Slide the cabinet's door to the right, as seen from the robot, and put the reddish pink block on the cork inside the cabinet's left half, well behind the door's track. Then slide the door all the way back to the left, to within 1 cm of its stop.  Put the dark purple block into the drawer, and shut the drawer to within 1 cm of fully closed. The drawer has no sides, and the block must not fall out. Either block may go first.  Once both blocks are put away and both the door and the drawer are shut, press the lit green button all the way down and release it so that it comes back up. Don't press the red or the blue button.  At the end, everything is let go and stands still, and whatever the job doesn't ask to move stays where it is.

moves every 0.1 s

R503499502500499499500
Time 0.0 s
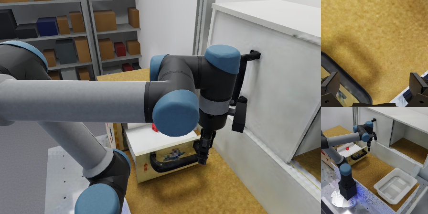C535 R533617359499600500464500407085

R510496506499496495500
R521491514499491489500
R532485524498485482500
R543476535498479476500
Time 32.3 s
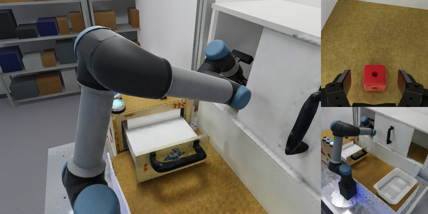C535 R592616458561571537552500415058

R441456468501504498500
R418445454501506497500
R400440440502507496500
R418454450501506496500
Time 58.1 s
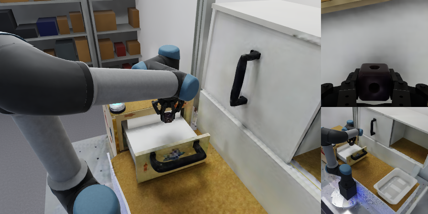C535 R507642428500600500598500519032

R488539452
R491524471
R494514485
R496508492
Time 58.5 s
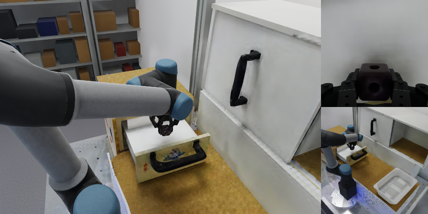C535 R505649419500600500598500519032

R498505496
R498504498
R499503499
R499502499
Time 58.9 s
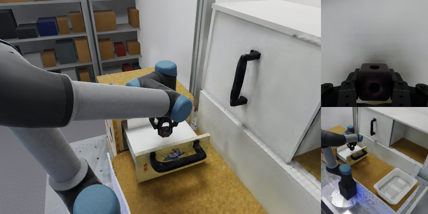C535 R505650418500600500598500519032

hold
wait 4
R500503501
R500507501
R500511501
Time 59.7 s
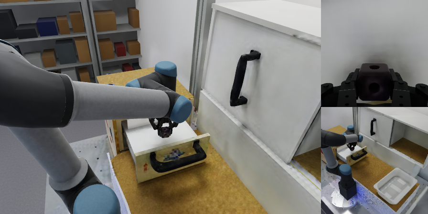C535 R504651418500600500598500519032

R500514500
R500514500
R500514500
R500513500
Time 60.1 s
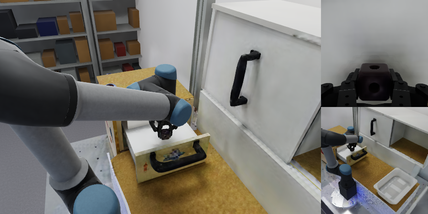C535 R505654418500600500598500519032

R500512500
R499511500
R499510500
R499510500
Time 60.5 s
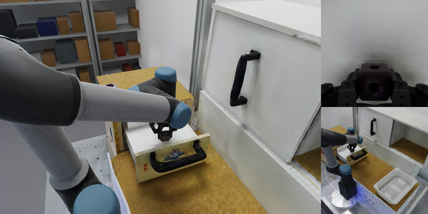C535 R505656418500600500598500519032

R499509500
R500508500
R500507500
R500507500
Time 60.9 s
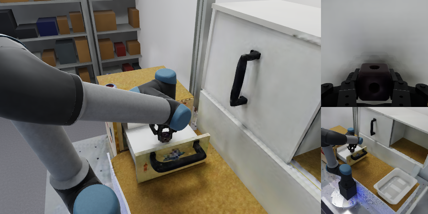C535 R505658418500600500598500519032

R499506500
R499506500
R499506500
R499506500
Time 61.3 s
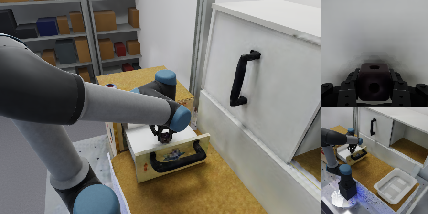C535 R505659418500600500598500519032

R499506500
R499506500
R499506500
R499506500
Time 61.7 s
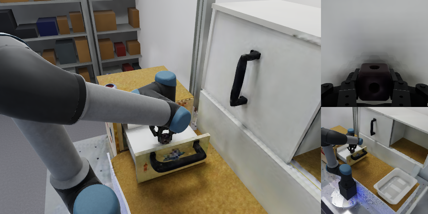C535 R505660418500600500598500519032

R499506500
R500505500
R500504500
R499503500
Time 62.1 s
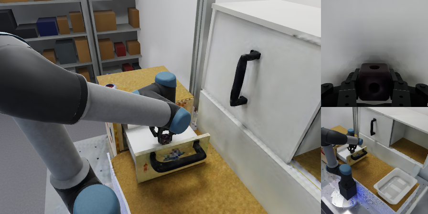C535 R505661418500600500598500519032

R499502500
hold
hold
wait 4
R500500500500500500526
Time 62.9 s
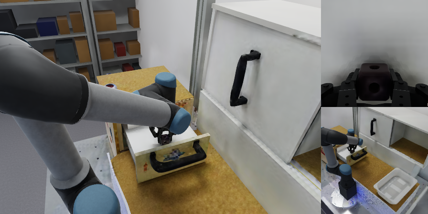C535 R504661418500600500598500519032

R500500500500500500526
R500500500500500500526
R500499500500500500526
R500493500500500500523
